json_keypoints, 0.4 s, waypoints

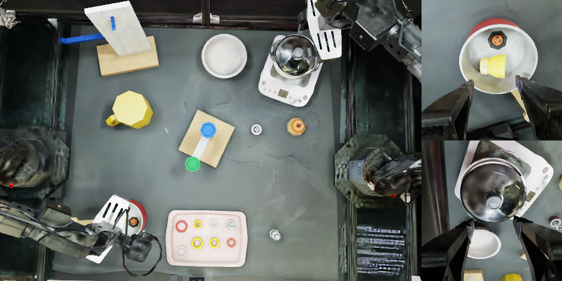R 305 -245 166, 2 1 -100, -98 -18 -2, 48. L -138 216 74, 0 2 -100, -92 40 0, 53. Camera 3 -17 860, 9 -1 -100, 3 -100 1
{"right": {"points": [302.6, -245.9, 285.8, 338.6, -238.7, 166.7, 272.2, -251.0, 165.0]}, "left": {"points": [-138.5, 214.0, 194.1, -171.4, 230.6, 74.2, -104.6, 201.2, 74.0]}}

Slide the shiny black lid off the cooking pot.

{"right": {"points": [303.8, -243.6, 239.5, 337.5, -237.8, 119.9, 272.3, -249.8, 119.3]}, "left": {"points": [-142.3, 209.3, 160.3, -174.6, 226.3, 40.4, -108.5, 197.1, 40.2]}}
